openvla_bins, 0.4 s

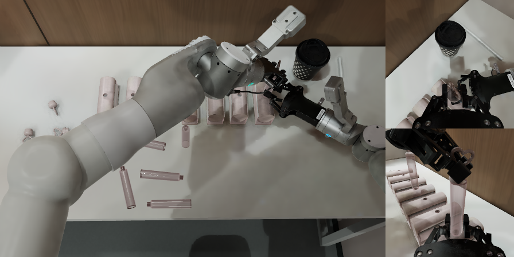R 198 -93 906, -81 -51 29, 58 -73 35, 19. L 190 -134 831, 55 -15 82, 66 69 -31, 21. Camera 872, 2 -42 -91

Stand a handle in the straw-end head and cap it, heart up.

129 128 129 127 129 128 24 130 127 131 139 139 123 0
